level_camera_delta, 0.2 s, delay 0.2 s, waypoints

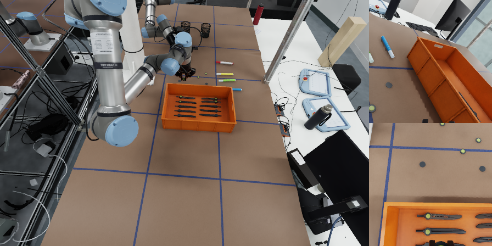R 19 785 860, 2 97 25, 100 -1 -6, 20. L 7 837 1130, 48 45 -75, -54 -52 -66, 30. Camera 1009, 2 83 56, 100 -3 0

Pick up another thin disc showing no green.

R480628452479499502480 L458603490562534482501
